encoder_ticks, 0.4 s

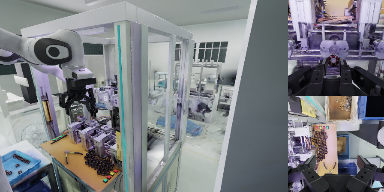R joints -1 -41 -1 -153 1 111 46, 327 -256 652, -1 2 -100, -100 5 1, 85. L joints 4 34 -20 -106 20 141 108, 637 92 423, 7 1 -100, -1 100 1, 24. Camera 7 -815 897, 80 52 -29, 55 -84 0
2035,1578,2040,305,2059,3316,2566,85,2096,2434,1825,839,2270,3649,3274,24

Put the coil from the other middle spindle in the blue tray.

2035,1578,2040,305,2059,3316,2566,85,2117,2412,1804,822,2252,3623,3290,0
